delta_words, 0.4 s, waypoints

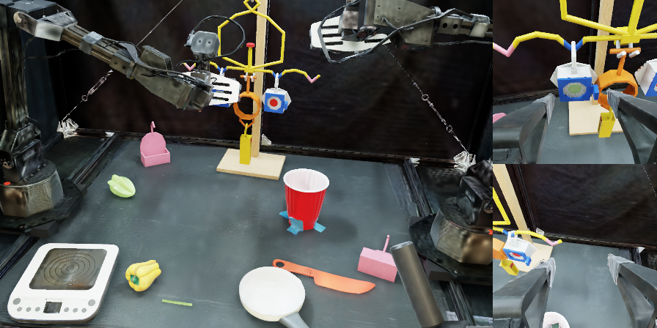R 201 233 935, 2 45 89, 100 -8 2, 54. L -55 349 1003, 22 24 95, 97 1 -22, 53. Camera 618, 2 47 88, 100 -4 0

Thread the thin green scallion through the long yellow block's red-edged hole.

R right 0 tipaway 0 close 1 L left 7 down 10 near 20 tipnear 2 cw 4 tipleft 4 open 1
